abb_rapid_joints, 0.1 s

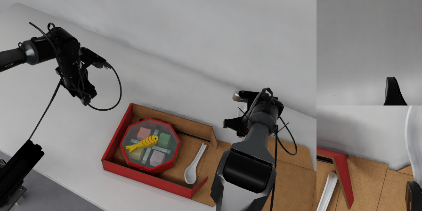R joints 2 110 -80 10 49 -24, 430 -250 90, 26 15 -95, 37 -93 -5, 15. L joints -16 90 -69 0 70 -5, 288 210 150, 5 -1 -100, -23 -97 0, 42. Camera -201 -297 984, 54 28 -79, 46 -89 0
T_ROB_R: MoveAbsJ [2.0,110.0,-80.2,9.8,49.4,-24.4], vmax, fine, tool0;
T_ROB_R: g_MoveTo 14.9;
T_ROB_L: MoveAbsJ [-16.3,90.2,-69.1,0.3,70.1,-4.7], vmax, fine, tool0;
T_ROB_L: g_MoveTo 41.7;

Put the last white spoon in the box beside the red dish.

T_ROB_R: MoveAbsJ [5.4,106.7,-74.2,11.2,45.9,-18.5], vmax, fine, tool0;
T_ROB_R: g_MoveTo 0.0;
